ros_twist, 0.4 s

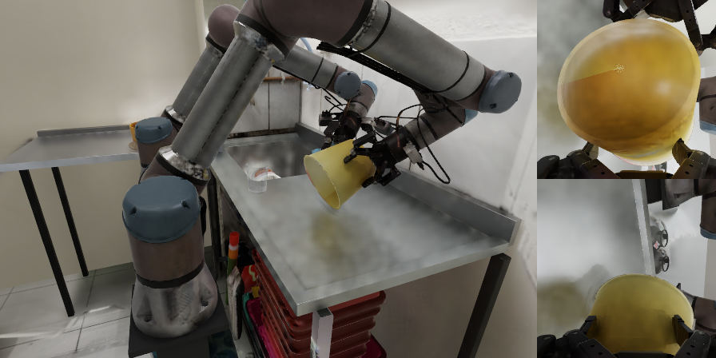R 501 -108 137, -67 41 -62, -60 20 78, 88. L 502 17 137, -68 -39 -62, -60 -19 77, 88. Camera 8 -755 442, 33 87 -38, 94 -35 0

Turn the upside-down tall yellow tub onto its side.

right_twist: {linear: {x: -0.024, y: -0.016, z: -0.033}, angular: {x: 0.01, y: 0.44, z: 0.01}}
right_gripper: {position: 0.088}
left_twist: {linear: {x: -0.025, y: -0.018, z: -0.034}, angular: {x: 0.01, y: 0.46, z: -0.01}}
left_gripper: {position: 0.087}
